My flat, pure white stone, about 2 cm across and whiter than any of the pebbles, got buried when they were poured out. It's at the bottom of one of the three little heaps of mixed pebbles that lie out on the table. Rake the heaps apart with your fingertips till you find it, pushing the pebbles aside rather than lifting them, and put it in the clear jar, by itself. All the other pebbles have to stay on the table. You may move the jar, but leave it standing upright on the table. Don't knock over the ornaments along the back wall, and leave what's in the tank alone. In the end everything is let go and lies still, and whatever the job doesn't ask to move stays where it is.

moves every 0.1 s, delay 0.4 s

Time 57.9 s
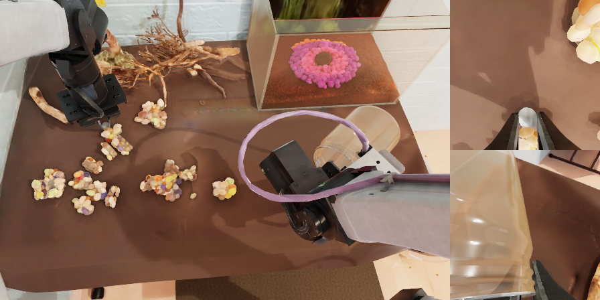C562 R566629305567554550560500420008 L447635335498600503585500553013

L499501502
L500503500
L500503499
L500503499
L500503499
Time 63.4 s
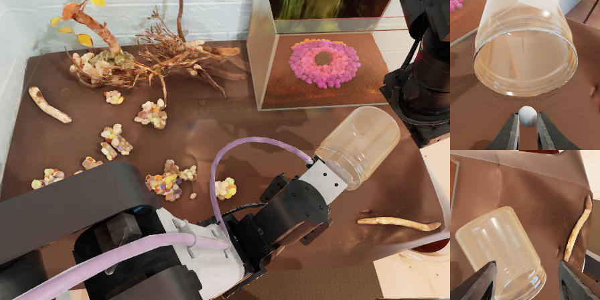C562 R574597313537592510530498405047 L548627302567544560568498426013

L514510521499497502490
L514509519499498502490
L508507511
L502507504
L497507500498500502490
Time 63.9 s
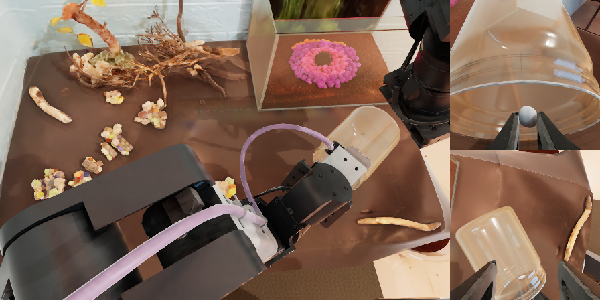C562 R574597313537592510530498405047 L557631310566543562569498428013

L498506499
L498505500
L498505499
L498505499
L499504500
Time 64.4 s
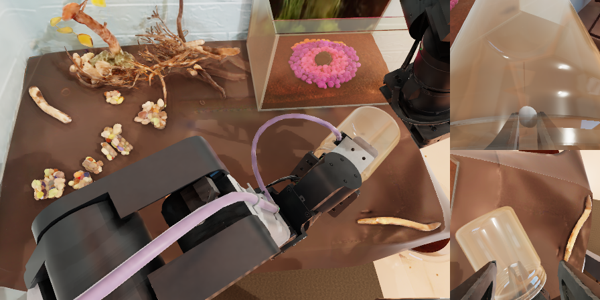C562 R574597313537592510530498405047 L560632313565544562570498428013

L499502500
hold
hold
hold
hold
L500499500500500500517
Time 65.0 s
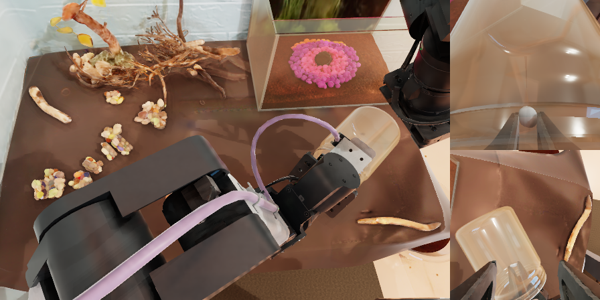C562 R574597313537592510530498405047 L559633313564545562570499429013

L500499500500500500517
L500499500500500500514
hold
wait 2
L494490493
L487483487
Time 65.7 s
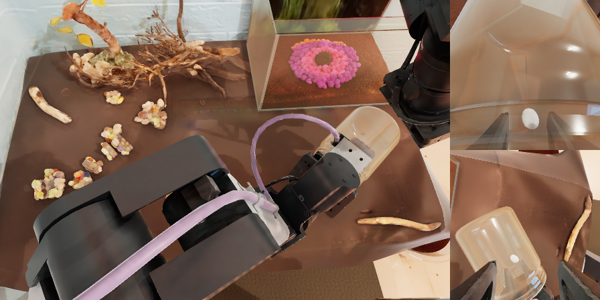C562 R575597313537592510530498405047 L559633313564546562570499428028

L477472478
L474459473
L469450471499498500500
L463450469496495503500
L450455467490492508500
L437463467486490513500
L423476475483489517500
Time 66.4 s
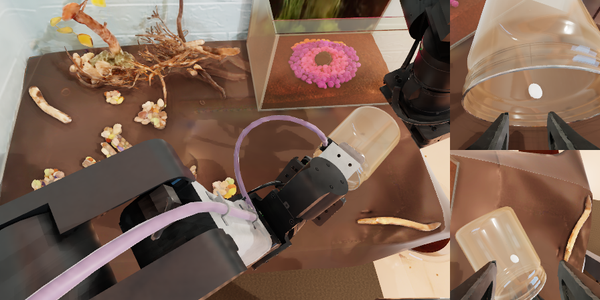C562 R575597313537592510530498405047 L550626307563548561570499429028

L414489480480488520500
R490504492502497495500 L406502489478488521500
R480507483505494491500 L404506493477489521500
R464514468509489483500 L409502493477491519500
R457517459512487477500 L415494492478494516500
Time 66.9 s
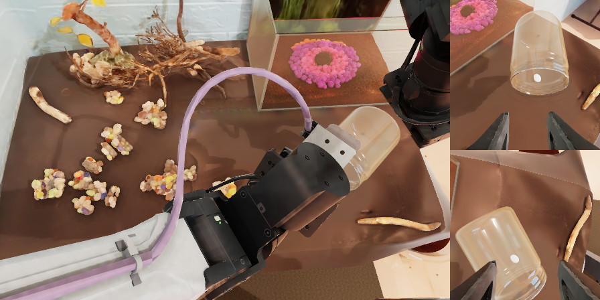C562 R575597313537592510530499405047 L531602298555557561576495435028

R463529464515487474500 L433491490482498513500
R474538472517490473500 L446494487485500511500
R492547485518494476500 L470499484489503508500
R500550496518495479500 L486501485493505505500
R504546504517496485500 L496499488497505502500
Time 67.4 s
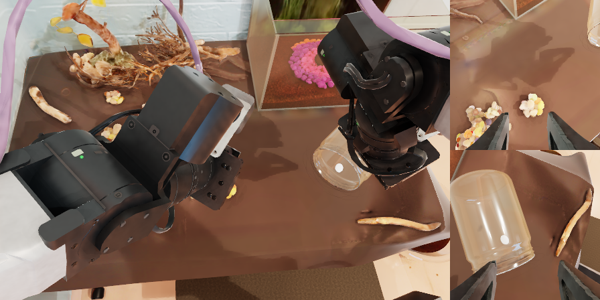C562 R558603301549582529553499415047 L496599302531580552588497453028

R502541508516496488500 L499496493499503501500
R499524509513497494500 L499494495
R498511508510498497500 L499493496
R500501505507499499500 L500493498
R502500501504500498500 L501495499
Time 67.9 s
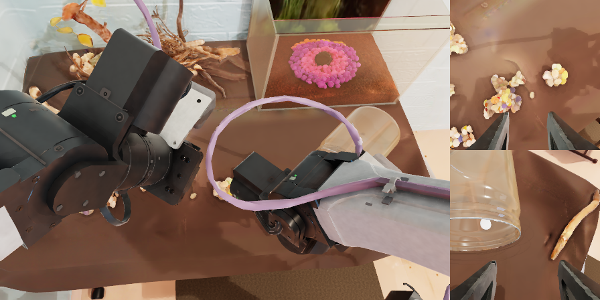C562 R557623295565561546561493421047 L489600298526586543588498452028

R505501498501500497500 L501498500
R505501496500500497500
R506502496499500497500
R504501496498500497500
R503501498
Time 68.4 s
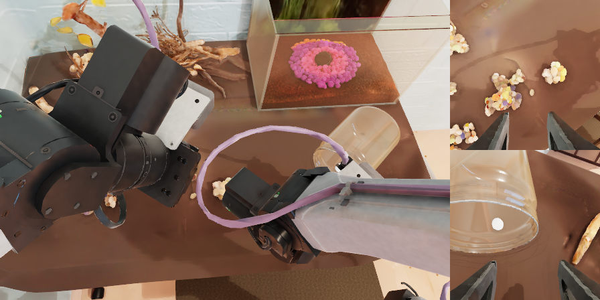C562 R555626298564556552562502422047 L488599298526586543587498451028

R502500498
hold
hold
hold
hold
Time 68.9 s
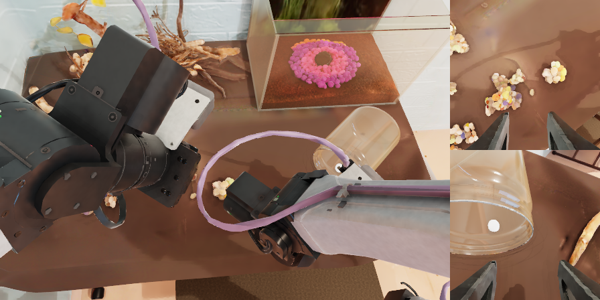C562 R556626297565555552563500422047 L488599298526586543587498451028

hold
hold
hold
R505505505
R511509509
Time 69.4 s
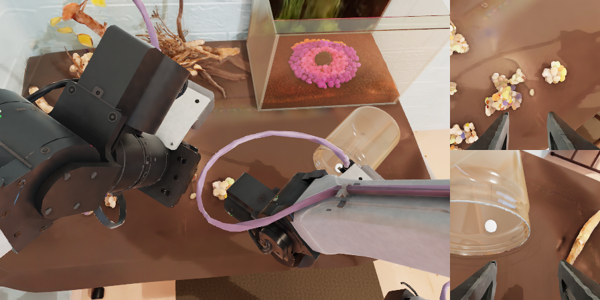C562 R557626297566555552563498422047 L488599298526586543587498451028

R517511515
R519509520
R514504526503497502500
R511501528504495502500
R504500523504495502500
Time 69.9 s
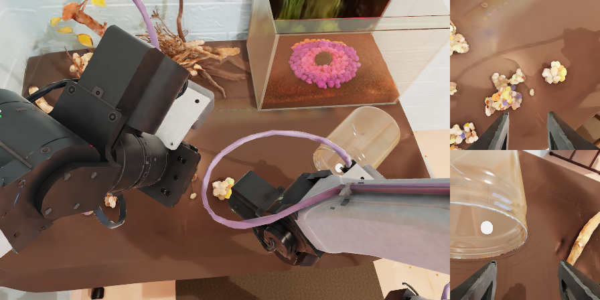C562 R561628297568555549561496421047 L488599298526586543587498451028

R498498517504495502500
R494498513504496502500
R496498509503498502500
R497499506503499502500
R498499505503499502500
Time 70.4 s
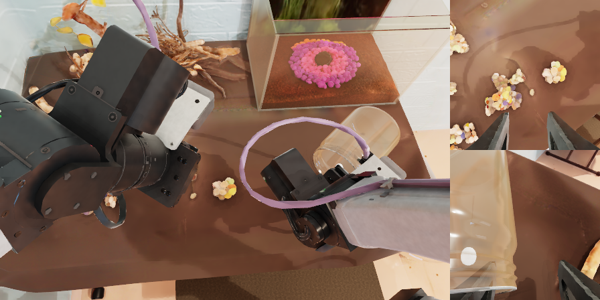C562 R567630303567555549561496421047 L488599298526586543587498451028

R498499504503499502500
R498499503
R499499502
hold
hold
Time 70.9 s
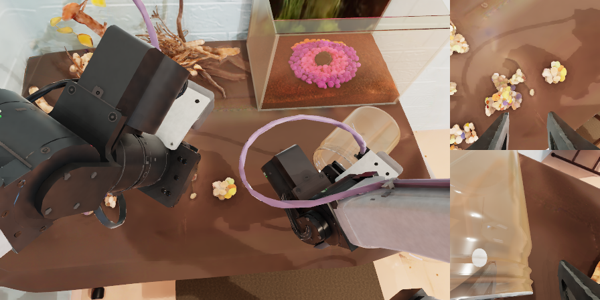C562 R566630304565555552564497423047 L488599298526586543587498451028

hold
hold
R500501499499501500460
R500501499499501500460
R500501500499500500473
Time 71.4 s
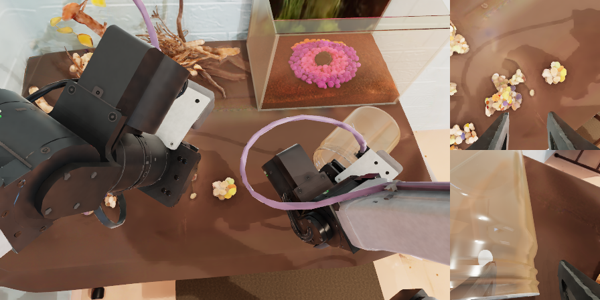C562 R565630305565555553564499423047 L488599298526586543587498451028

R500501500500500500491
R500501500499500500492
R500501500499500500492
hold
R500488500
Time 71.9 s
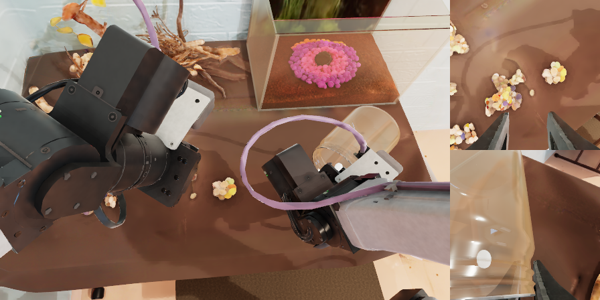C562 R565630305565555553564499423009 L488599298526586543587498451028

R500475499
R503465498495507507492
R505460496491514512492
R509467490485521517492
R510476481480523520492
R510483475479524523492
R508486474479524525492
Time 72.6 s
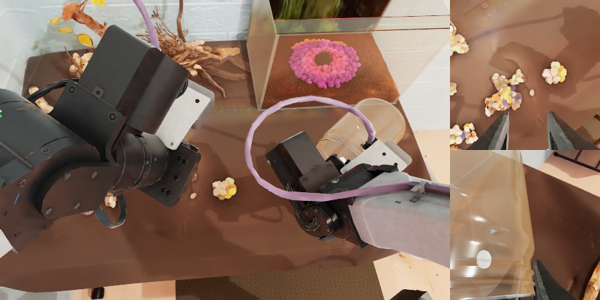C562 R565620307564559549559502419009 L488599298526586543587498451028

R503488476481524527492
R500488479483524528492
R497489482486524530492
R495489484489524531492
R493490487492524532492
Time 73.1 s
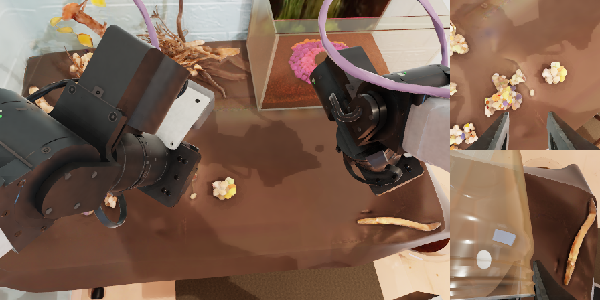C562 R570609305554582516530500404009 L488599298526586543587498451028

R490490490494523532492
R489491494496523533492
R488491497498523533492
R488493500502524533492
R488493503505524533492
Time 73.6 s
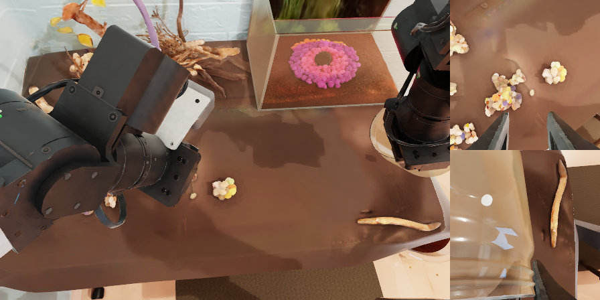C562 R573605303522597494497495400008 L488599298526586543587498451028

R488494507508524533492
R489495511510524532492
R490497515512524531492
R491499517515524530492
R491504516513519526492
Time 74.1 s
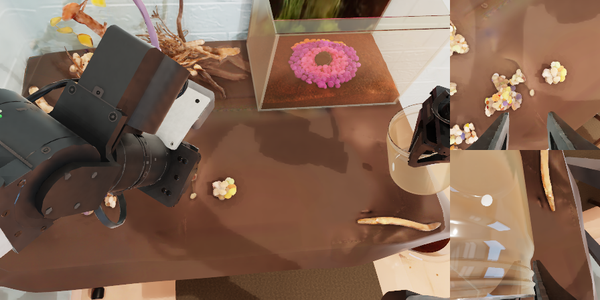C562 R574603302483599496466491406008 L488599298526586543587498451028

R492506516512515521492
R492509515510509514492
R492514512507505510492
R493516509505502506492
R495517507504501505492
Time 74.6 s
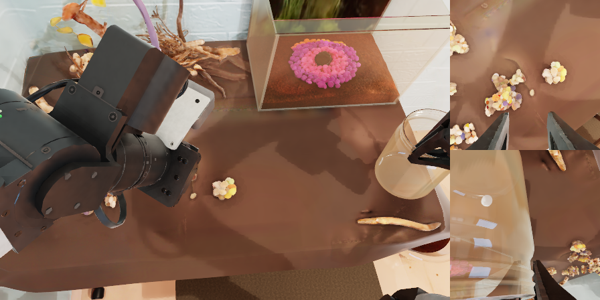C562 R574605305457589517443487419008 L488599298526586543587498451028

R496511506503501504492
R496505505503501504492
R497503504502500503492
R496503502501500503492
R496502502501500503492
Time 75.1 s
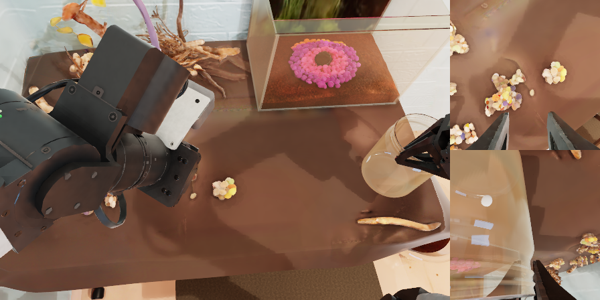C562 R573610307452585522441487421008 L488599298526586543587498451028

R496502502501500503492
R496502501
R496502500
R497502500
R498502499
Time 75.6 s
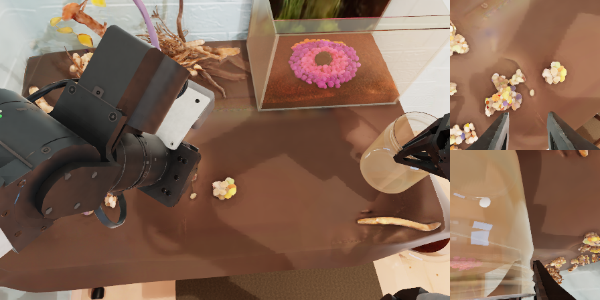C562 R573611308452584524441488420008 L488599298526586543587498451028

R498502499
R498502499
R498501499
R498501499
R498502499
R499502499
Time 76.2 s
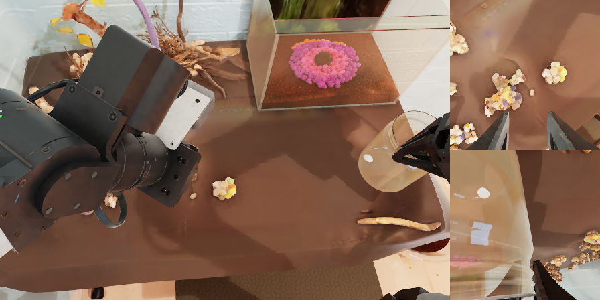C562 R573611308451584524440488421008 L488599298526586543587498451028

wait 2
R499501499
R499501499499500501533
R499501499499500501533
R499501499499500500523
R501496501
R502495501
R502495501
R502482501
R501469501
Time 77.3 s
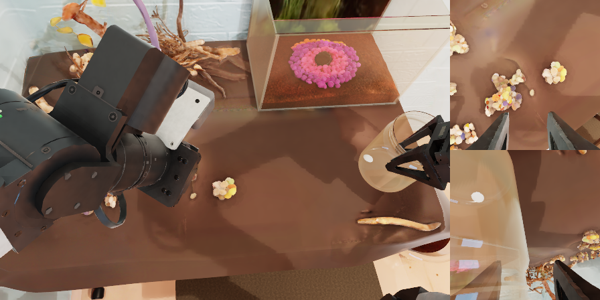C562 R572612308449583523440485421039 L488599298526586543587498451028

R501452501
R500443498
R497446494
R494453491496500502500
R493471489495500503500
R494485489495500503500
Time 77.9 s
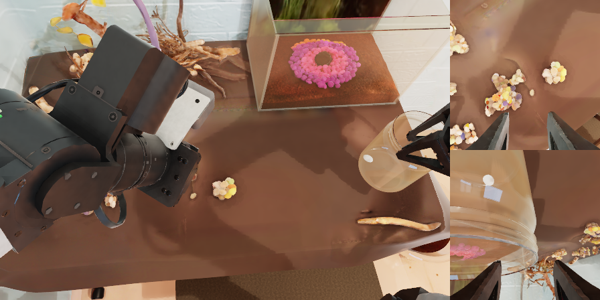C562 R574601311452583527440491421039 L488599298526586543587498451028

R495495491496500502500
R497497494497500501500
R498498497
R499498497
R500498498
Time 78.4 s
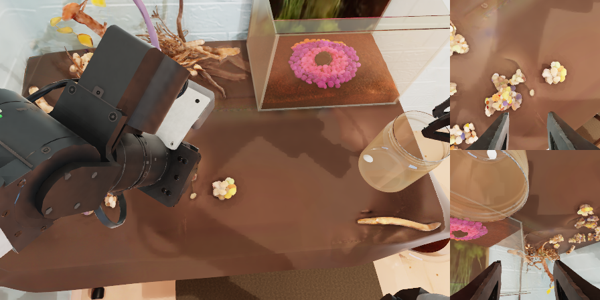C562 R573589309451583525440488421039 L488599298526586543587498451028

R500498499
hold
hold
hold
hold
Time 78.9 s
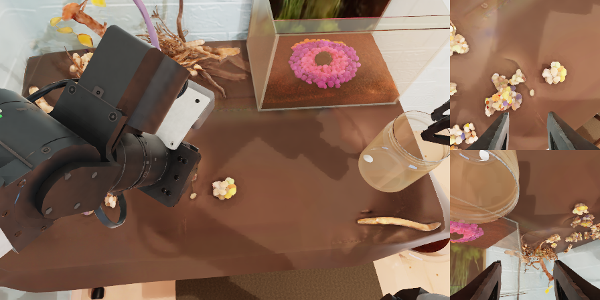C562 R572589308450583524440487421039 L488599298526586543587498451028

hold
hold
hold
hold
hold
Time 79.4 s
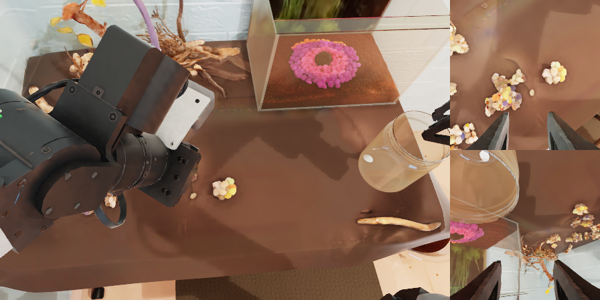C562 R573589308450584524440487421039 L488599298526586543587498451028

hold
hold
hold
hold
hold
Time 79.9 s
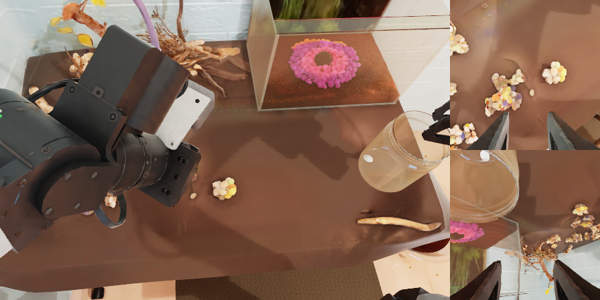C562 R573589308451584524440487421039 L488599298526586543587498451028

done
